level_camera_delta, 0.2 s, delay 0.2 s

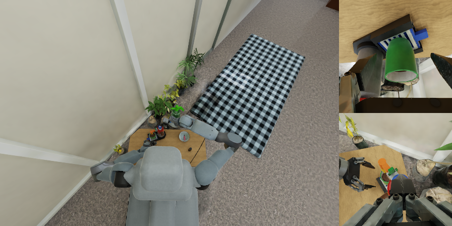R -63 1185 429, -69 71 14, 19 0 98, 0. L -162 1399 341, 4 86 50, -99 -2 10, 82. Camera 1557, 2 91 42, 100 -2 0

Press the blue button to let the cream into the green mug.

R500500500 L501416483500500499501
